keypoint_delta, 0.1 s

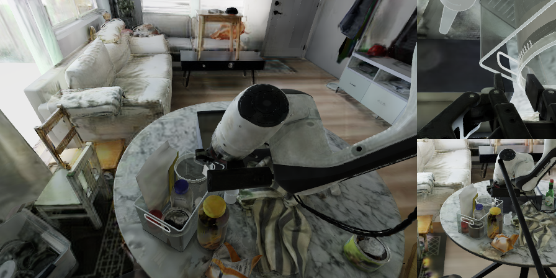R 41 426 433, -13 85 51, -98 -4 -17, 30. Camera 585, 3 62 78, 100 -5 0

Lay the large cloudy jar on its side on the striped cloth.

R493525505490501496499499497
